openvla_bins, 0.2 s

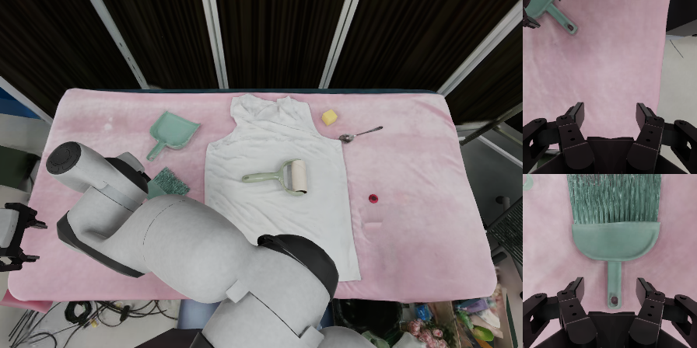R -363 83 821, 0 35 94, 73 64 -24, 60. L -512 154 636, 0 36 93, 1 93 -36, 60. Camera 851, 0 -36 -93

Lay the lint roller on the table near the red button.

141 118 113 129 131 139 178 128 128 128 128 128 128 179
